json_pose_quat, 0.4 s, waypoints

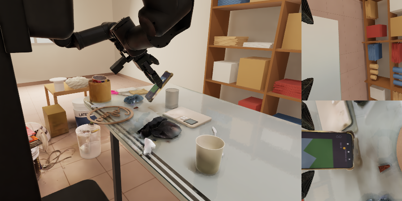R 384 -40 110, 56 -13 -82, 29 96 4, 76. L 583 230 152, 79 -13 -60, -14 -99 3, 95. Camera -172 -722 340, 57 76 -32, 80 -60 1
{"right": {"position": [0.384, -0.040, 0.110], "rotation": [0.300, 0.145, 0.943, -0.025], "gripper": 0.076}, "left": {"position": [0.583, 0.230, 0.152], "rotation": [0.043, 0.893, -0.057, 0.445], "gripper": 0.095}}

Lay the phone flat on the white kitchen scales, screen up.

{"right": {"position": [0.392, -0.077, 0.115], "rotation": [0.203, 0.314, 0.927, 0.012], "gripper": 0.058}}
